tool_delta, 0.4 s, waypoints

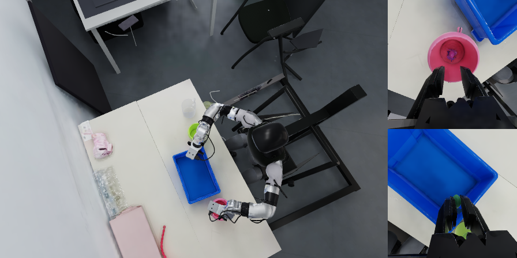R -6 1306 246, -23 87 -44, -89 -1 45, 16. L 151 1308 -53, -8 100 4, 40 0 91, 29. Camera 1427, 0 95 30, 100 0 0

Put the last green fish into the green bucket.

R397539430499466508493 L500500500500500500501
